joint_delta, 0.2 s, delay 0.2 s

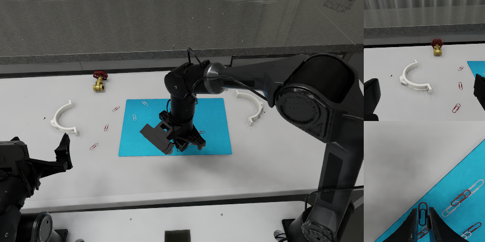R joints 46 110 -74 4 60 -87, 231 -17 43, -1 -1 -100, 73 68 -1, 8. L joints -1 0 0 -1 13 0, 181 295 150, 98 4 -19, 3 -100 -4, 100. Camera -148 -5 596, 64 -2 -76, -4 -100 0

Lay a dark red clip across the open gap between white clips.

R472513470500505630492
